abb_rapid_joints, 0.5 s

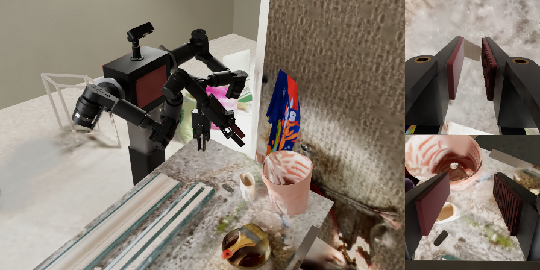R joints -21 97 134 -102 -7 123 -32, 637 -179 409, 55 33 -76, 45 -89 -6, 45. L joints 6 88 -27 -88 -77 100 -29, 306 26 106, 1 0 -100, -97 -25 -1, 18. Camera 1206 -1297 1281, -46 68 -56, 83 56 0
T_ROB_R: MoveAbsJ [-21.5,96.7,133.6,-102.4,-7.5,122.9,-32.3], vmax, fine, tool0;
T_ROB_R: g_MoveTo 44.8;
T_ROB_L: MoveAbsJ [6.3,88.5,-26.6,-88.1,-76.7,99.8,-29.3], vmax, fine, tool0;
T_ROB_L: g_MoveTo 17.6;

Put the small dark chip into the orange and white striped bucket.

T_ROB_R: MoveAbsJ [-22.0,97.1,133.7,-102.8,-7.3,122.8,-32.2], vmax, fine, tool0;
T_ROB_R: g_MoveTo 45.5;
T_ROB_L: MoveAbsJ [1.3,88.2,-27.5,-73.7,-75.3,95.5,-28.6], vmax, fine, tool0;
T_ROB_L: g_MoveTo 13.7;
